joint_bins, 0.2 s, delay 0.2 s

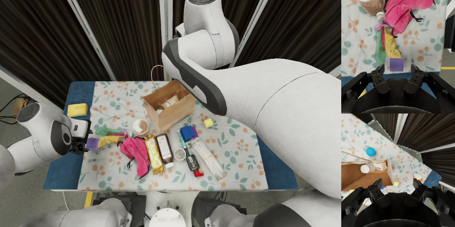R joints 19 1 -1 -117 -7 123 -58, 553 -91 317, 11 -6 -99, 56 -82 12, 85. L joints 6 -13 20 -167 0 152 71, 305 379 109, -1 -9 -100, -100 -1 1, 72. Camera 121 -23 901, 39 4 -92, 5 -100 -2

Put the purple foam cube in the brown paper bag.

124 131 124 124 129 134 149 255 128 128 128 128 128 128 128 218
